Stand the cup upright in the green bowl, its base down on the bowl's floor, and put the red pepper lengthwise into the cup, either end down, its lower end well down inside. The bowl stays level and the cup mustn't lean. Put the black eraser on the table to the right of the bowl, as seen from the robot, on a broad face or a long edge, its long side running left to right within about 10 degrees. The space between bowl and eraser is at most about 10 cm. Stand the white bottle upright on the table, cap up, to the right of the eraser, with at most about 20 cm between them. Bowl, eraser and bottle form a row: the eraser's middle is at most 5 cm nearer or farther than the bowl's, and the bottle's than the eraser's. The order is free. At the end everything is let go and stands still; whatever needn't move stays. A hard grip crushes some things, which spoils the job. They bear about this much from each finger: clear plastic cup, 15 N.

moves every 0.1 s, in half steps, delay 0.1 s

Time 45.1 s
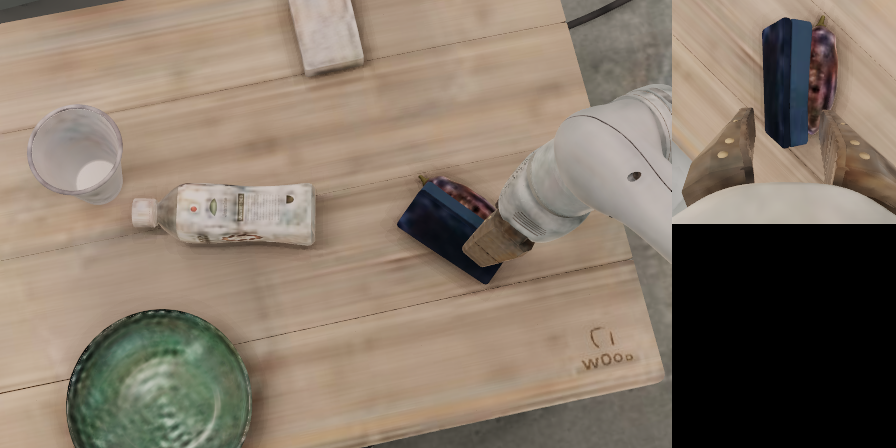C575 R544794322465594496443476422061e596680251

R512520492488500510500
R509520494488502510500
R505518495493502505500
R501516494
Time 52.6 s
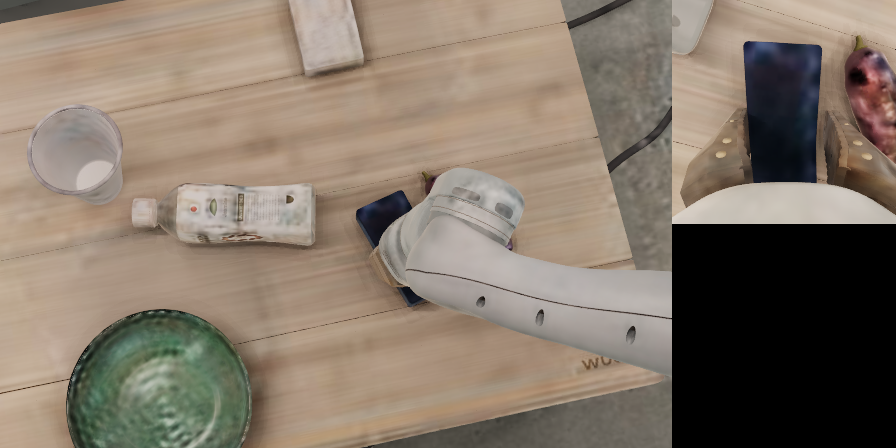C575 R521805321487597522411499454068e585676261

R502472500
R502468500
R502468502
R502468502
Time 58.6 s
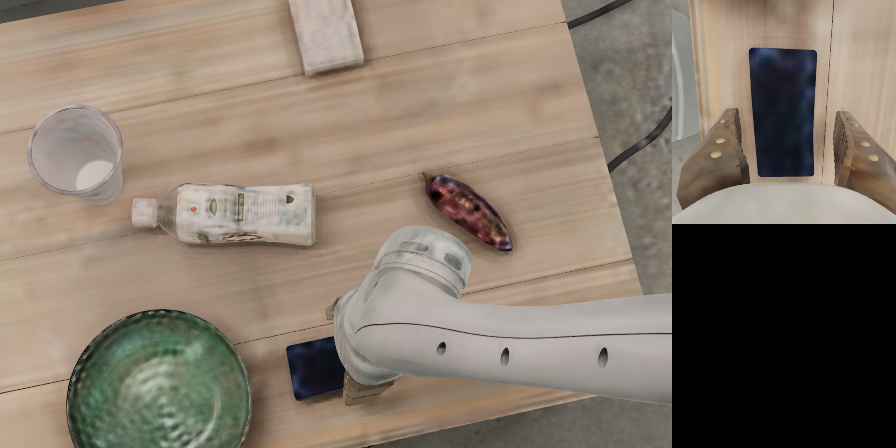C575 R503802290475597494521499402087e583674260

R502468502
R502468502
R502466502
R501478504
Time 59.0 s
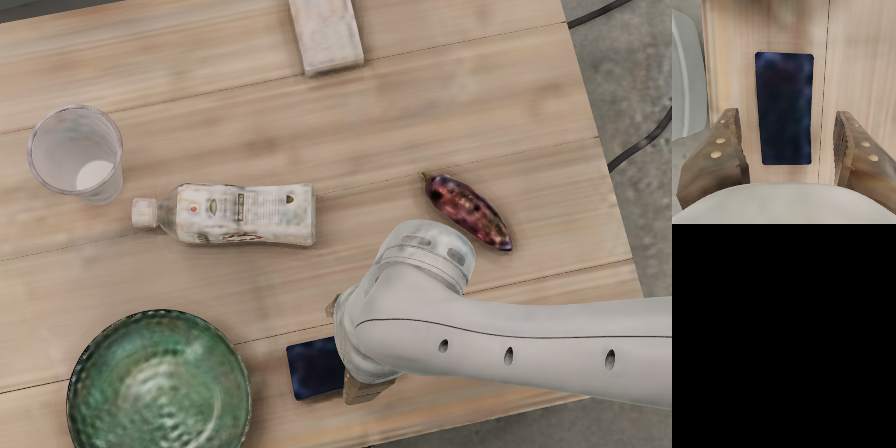C575 R503796289475597494521499402087e583670257

R501492504
hold
hold
R492492509500502500460
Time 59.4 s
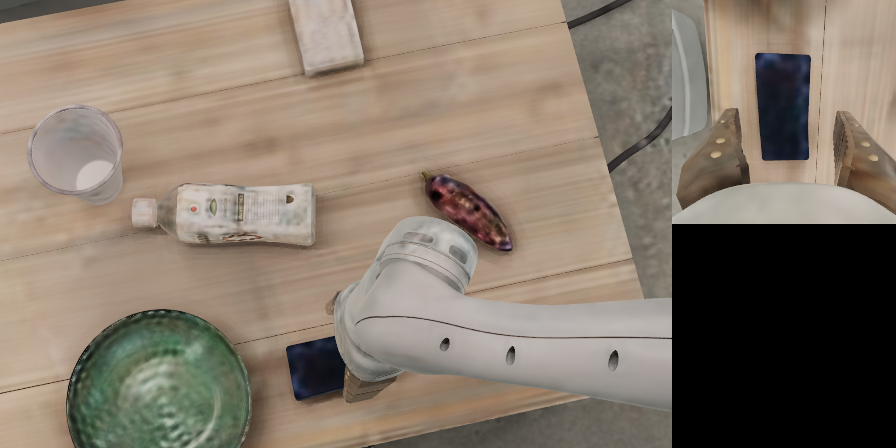C575 R503795290475597494521499402087e583669256

R485486515498506500460
R480484519498510500460
R478484518498510498475
R485488513500506498488
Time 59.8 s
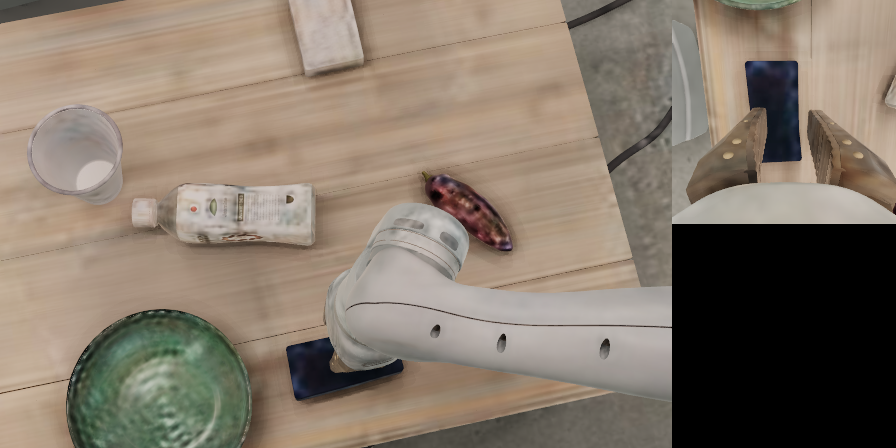C575 R500792293476597494516498401036e582669258

R485488513500504500500
R482488517498508500500
R480486520498510498500
R480486519498508498500
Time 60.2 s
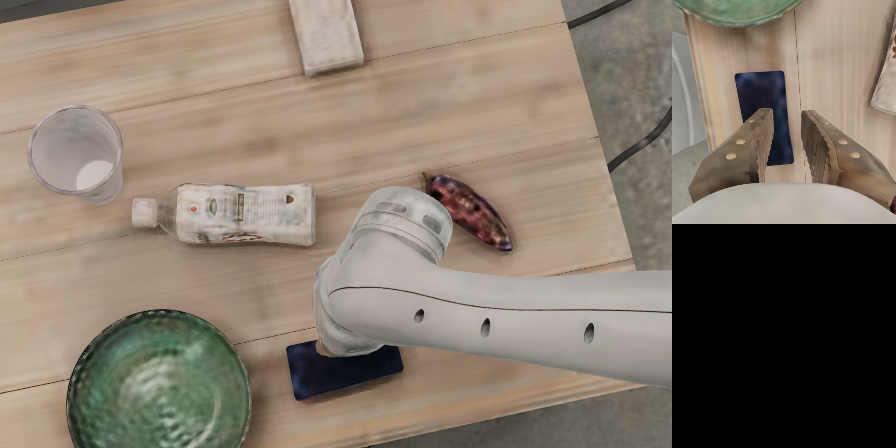C575 R497790296476597495510497401029e579668260

R478486518498508498500
R480488520498508498500
R480488520498508500500
R486492511498506500500
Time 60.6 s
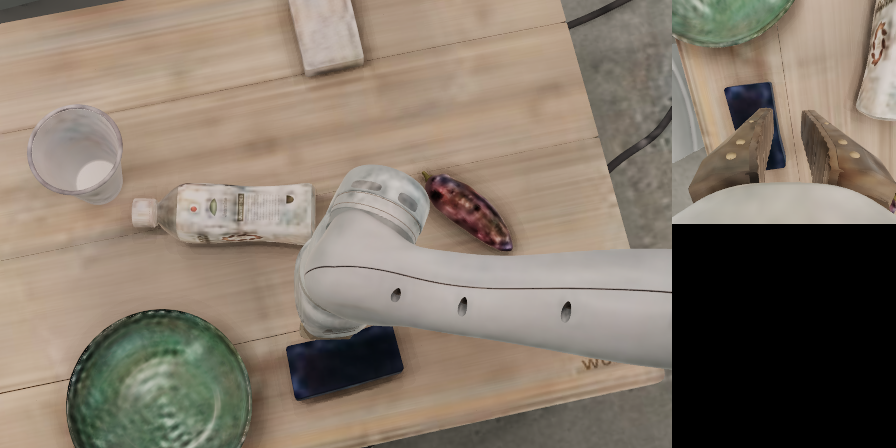C575 R493788300477597495504496400029e576668263

R486492511498506498500
R482490517498508498500
R478488520498508500500
R480488519498508498500
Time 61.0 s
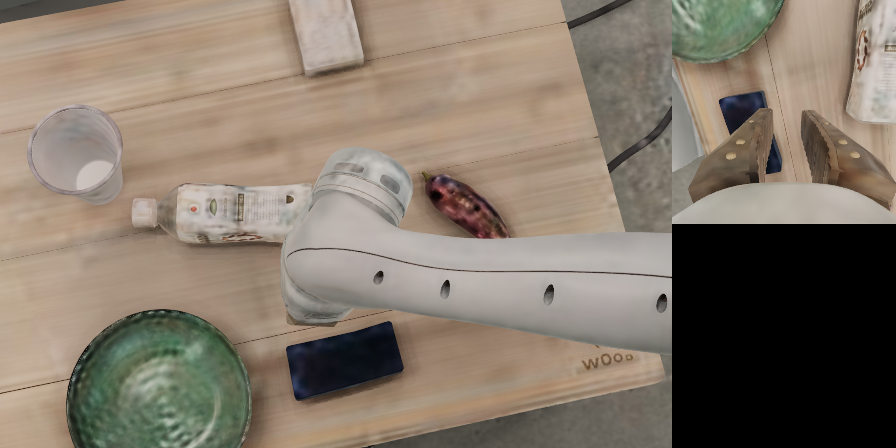C575 R490786303478597495499494400029e573668266

R480490519498508498500
R478488520498508500500
R478488520496510499500
R485492513498508498500
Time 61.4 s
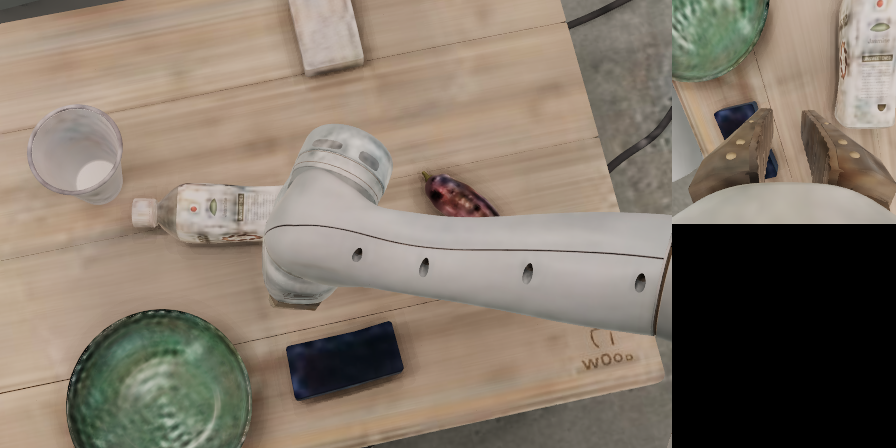C575 R486784307479598495492493401029e569668269

R483494513498506498500
R482492517498508498500
R478492520498508500500
R478492518498508500500
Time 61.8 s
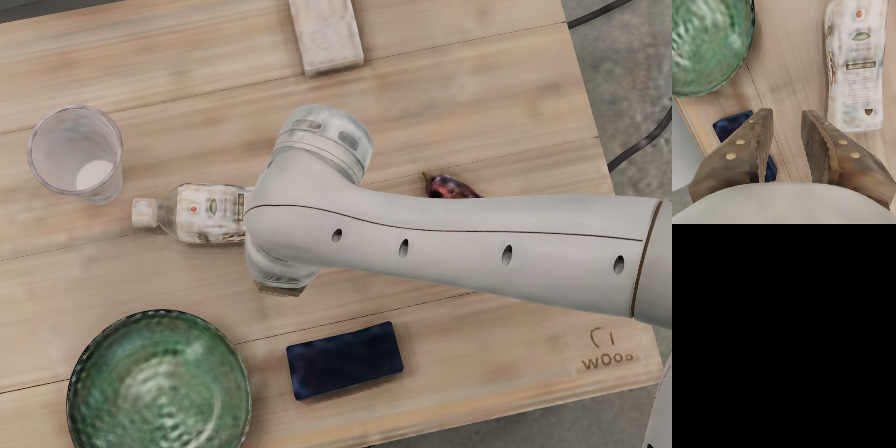C575 R483782310480598495486492401029e566668271

R478492518498508498500
R478492518496508497500
R478492518496510497500
R483496513498506500500
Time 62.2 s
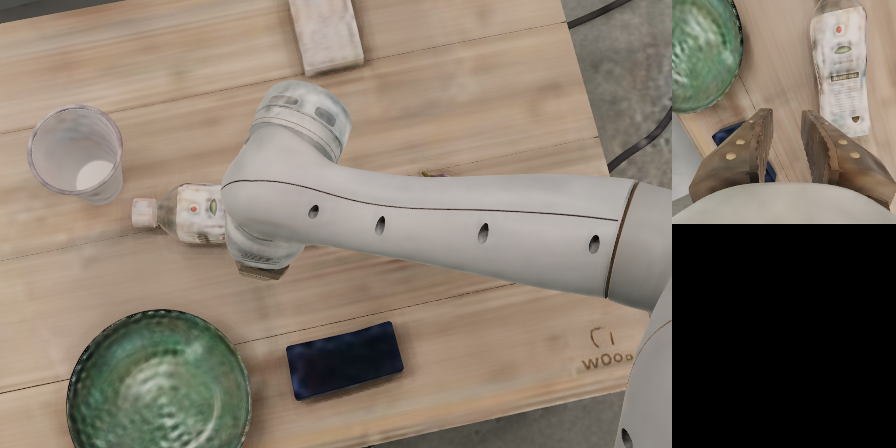C575 R479780314481598494479490403029e562669274

R483496513498506500500
R482494517498508498500
R476492518498508498500
R476494518498508500500
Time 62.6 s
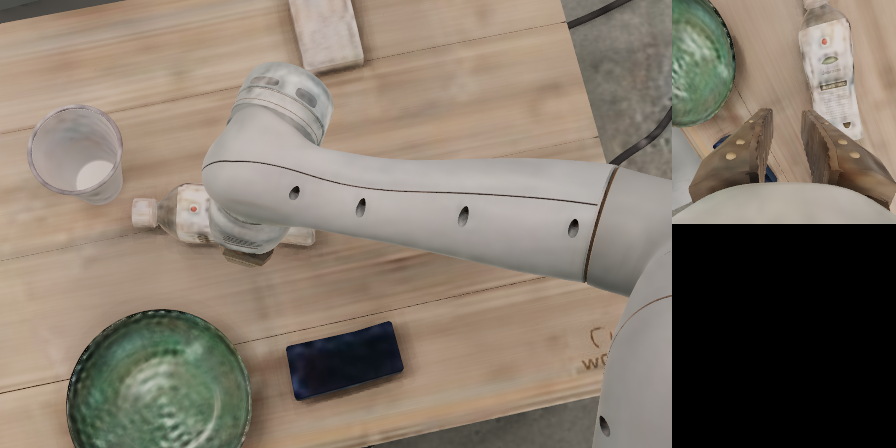C575 R476779317481598494474490404029e559669277

R478494520498508500500
R480494519496510497500
R476494518496510497500
R481496513
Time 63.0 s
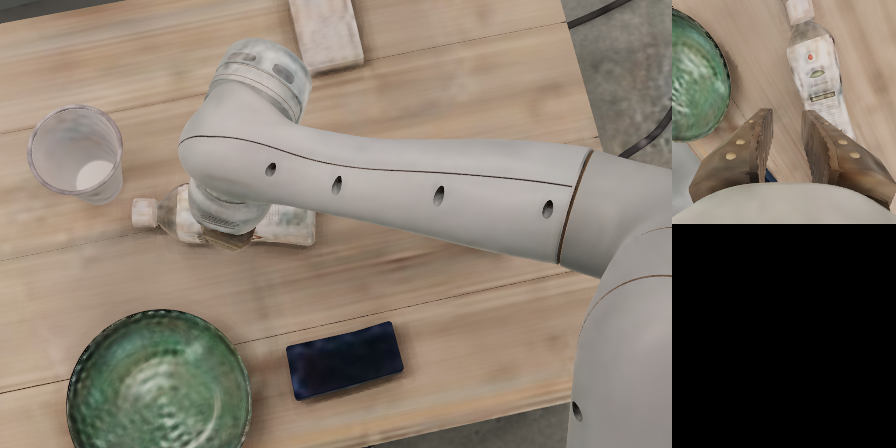C575 R472778322482598494467488406029e555670280

R483496513498506500500
R482496517498508500500
R478496520498508498500
R476496518498510498500
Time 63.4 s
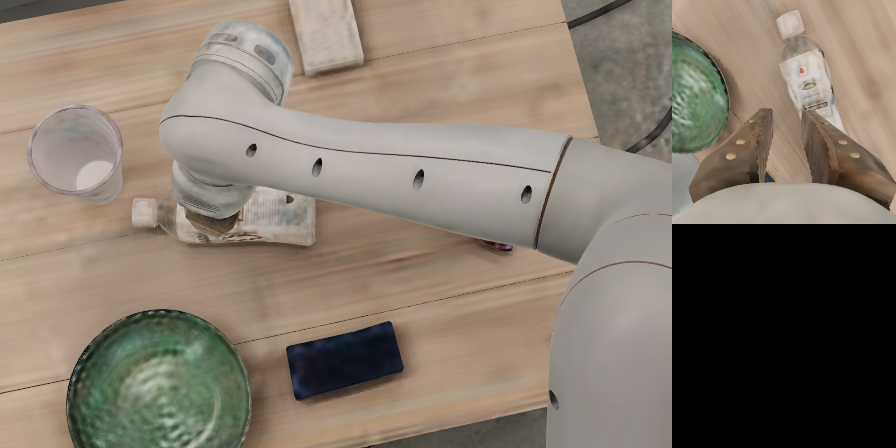C575 R468777325483598494462488408029e551671282

R474494517498508500500
R478494518496508497500
R478496518496510497500
R481498513498506500500
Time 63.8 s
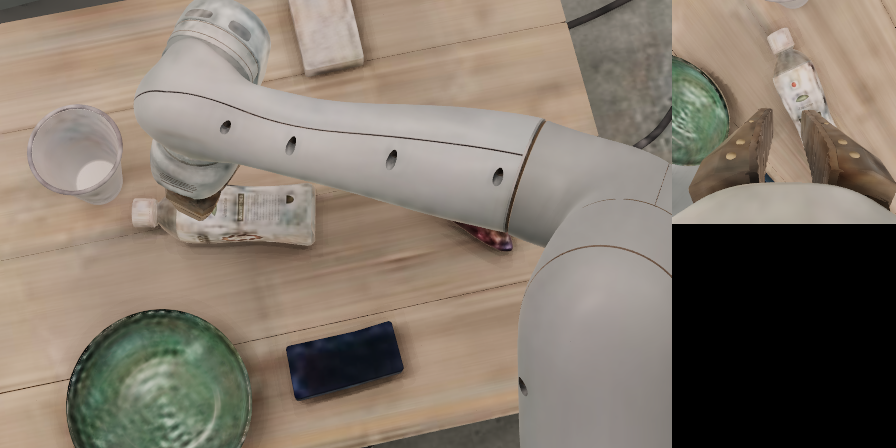C575 R464775329484598493456487411029e546672285

R483498513498506500500
R480498517498508498500
R476498518498508498500
R476498518498508500500
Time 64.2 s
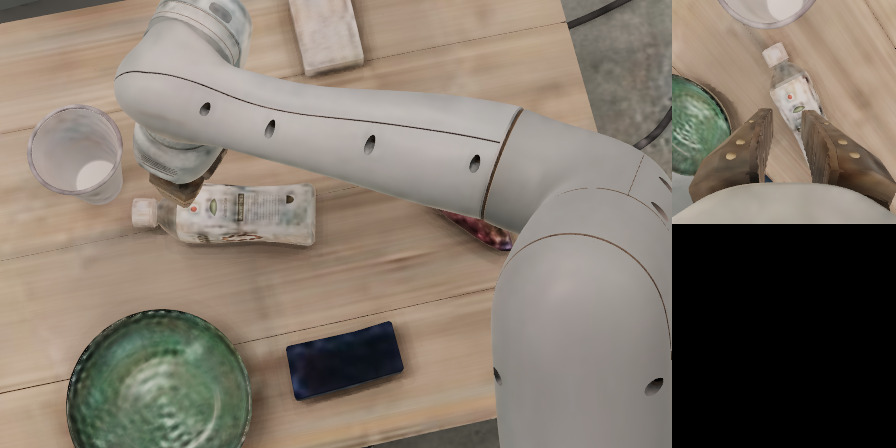C575 R460775333484599493451486414029e542673287

R478498520496510499500
R478498518496510497500
R476498518498508498500
R481498513
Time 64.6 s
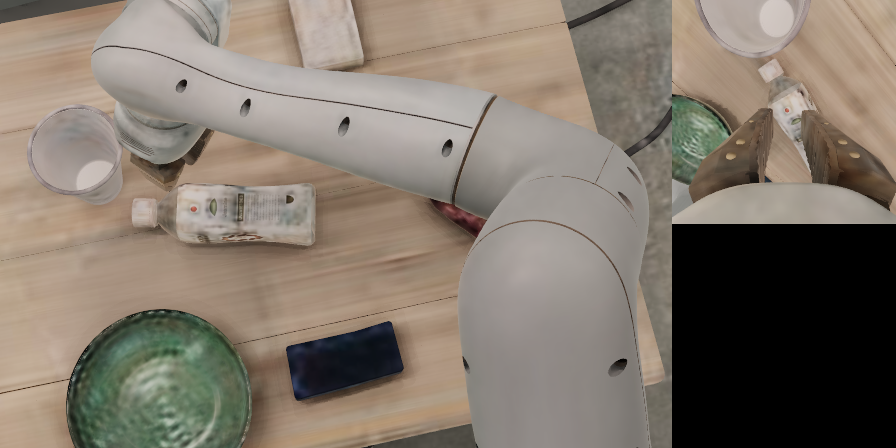C575 R456774337485599493445485418029e537675290

R483498513498506500500
R480500517496510497500
R476500518496510497500
R474500517498508500500
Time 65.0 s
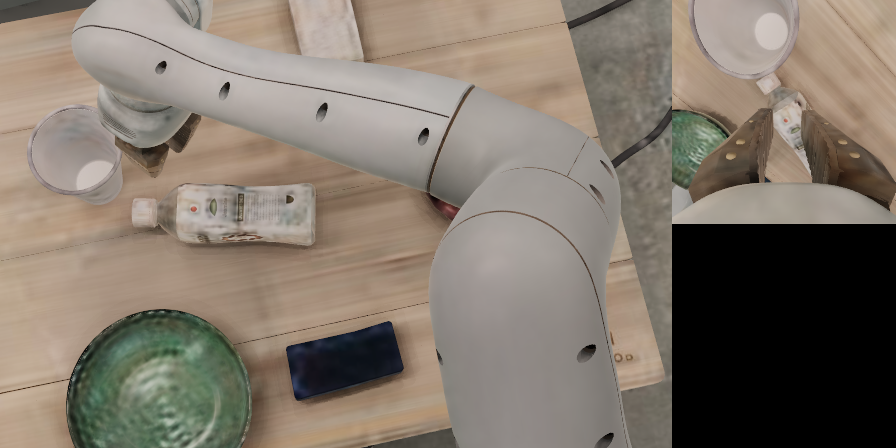C575 R453773340486599492440485421029e532677292

R476500520498508500500
R478500518496508497500
R479502516498508498500
R481502513498506500500
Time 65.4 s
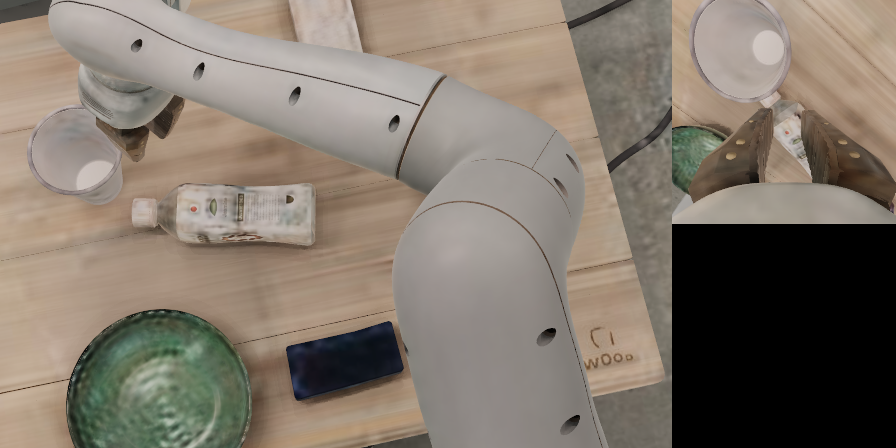C575 R449773344486599492435485425029e527679294

R484502511498504500500
R486504511498506498500
R484504511
R486504511498504500500
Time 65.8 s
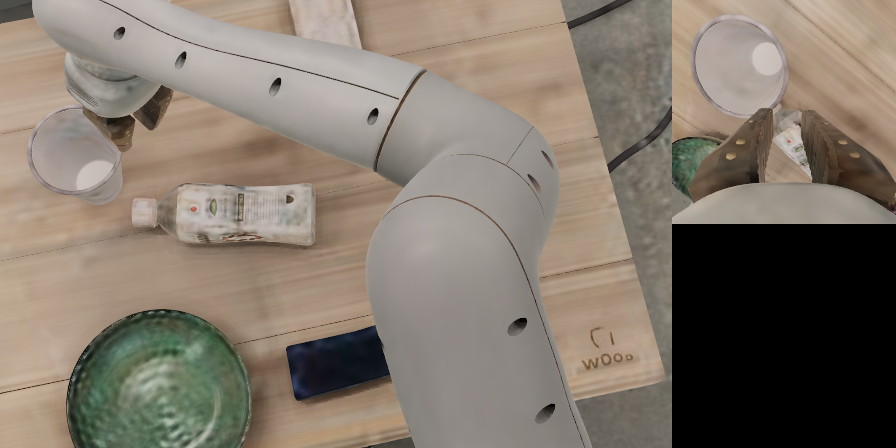C575 R446774347487599491432485428029e523681296

R488504510
R490504508e481496502
R489502506500502500500e481494502
R491500506500502498500
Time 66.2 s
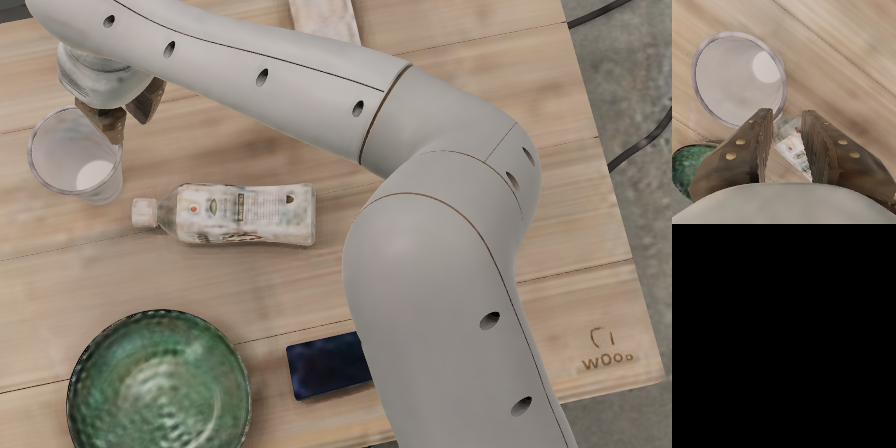C575 R444774349487599490431484430029e519682297

R491500506
R491502506500504500500
R491502504
R493502507
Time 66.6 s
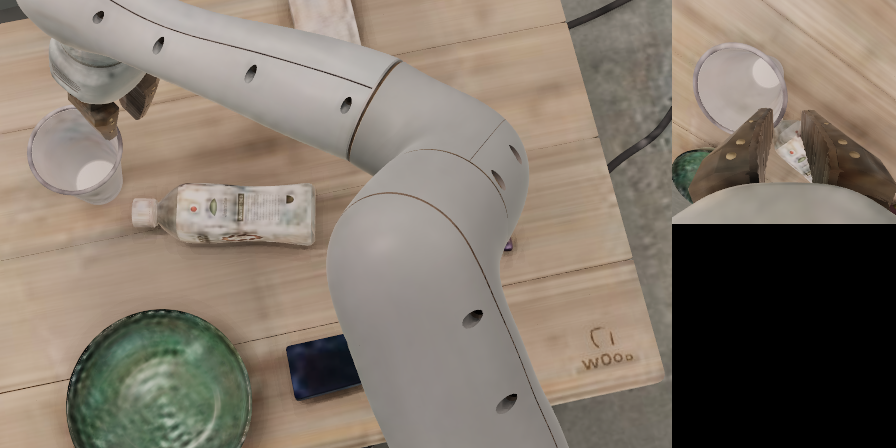C575 R442774350487599491429484431029e517682297

R493502507498502500500
R493502507
R491504506500502498500e482496500
R491504504e482494500
